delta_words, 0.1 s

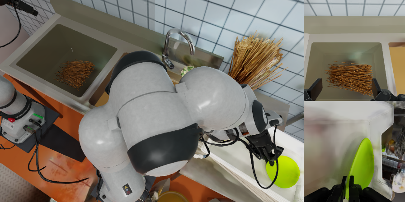R 462 763 112, 51 62 -59, 53 -77 -35, 9. L -533 557 715, 24 88 41, 88 -2 -48, 90. Camera 1208, 0 90 45, 100 0 0

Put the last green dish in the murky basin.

R left 3 up 33 near 1 tipleft 1 close 9
